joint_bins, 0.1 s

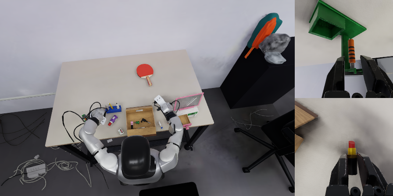R joints -67 -38 60 43 40 52 21, 429 -173 39, 54 7 -84, 54 -79 28, 15. L joints -91 57 -126 24 4 18 -59, 344 346 74, 20 62 -76, -95 31 1, 23. Camera -134 -40 1051, 54 -2 -84, -5 -100 -1

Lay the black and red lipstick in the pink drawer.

123 119 135 107 128 138 138 0 128 128 128 128 128 128 128 73
